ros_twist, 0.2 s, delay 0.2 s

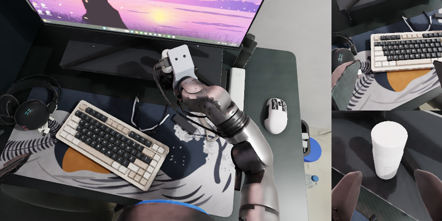R 427 23 144, 76 39 -52, 46 -89 1, 59. L 163 338 225, 71 -42 -57, -49 -87 3, 82. Camera 90 11 670, 37 3 -93, 8 -100 0

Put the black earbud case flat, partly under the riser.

right_twist: {linear: {x: -0.035, y: -0.044, z: -0.013}, angular: {x: -0.04, y: 0.02, z: 0.23}}
right_gripper: {position: 0.060}
left_twist: {linear: {x: 0.000, y: 0.000, z: 0.000}, angular: {x: 0.00, y: 0.00, z: 0.00}}
left_gripper: {position: 0.082}
